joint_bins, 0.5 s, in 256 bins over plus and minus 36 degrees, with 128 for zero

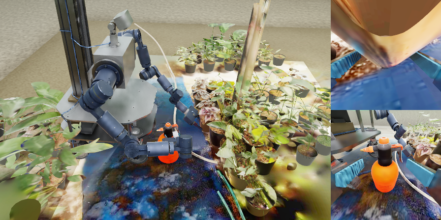R joints 133 -83 67 49 90 -95 86, 356 -176 272, -30 89 -34, 95 32 0, 81. L joints -102 -86 136 -49 -115 -19 86, 556 279 25, 78 -19 -59, -23 -97 1, 92. Camera 461 -1558 1410, -9 82 -56, 99 11 0

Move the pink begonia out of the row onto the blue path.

128 128 128 128 128 128 128 222 120 119 123 144 137 132 123 167
